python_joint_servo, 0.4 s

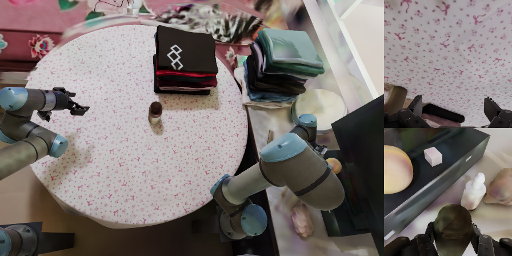R joints 34 -84 127 -137 -129 -97, 221 -846 109, -50 -39 -78, -64 77 2, 52. L joints 61 -80 124 -174 -103 16, 554 235 153, 43 -49 -76, 76 65 1, 87. Camera -8 2 1128, 39 -24 -89, -10 -97 21
right.servo_j([0.600, -1.462, 2.212, -2.391, -2.251, -1.692])
right.gripper.move(0.052)
left.servo_j([1.062, -1.391, 2.170, -3.033, -1.797, 0.286])
left.gripper.move(0.087)

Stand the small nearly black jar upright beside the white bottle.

right.servo_j([0.537, -1.435, 2.233, -2.461, -2.357, -1.666])
right.gripper.move(0.012)
left.gripper.move(0.088)
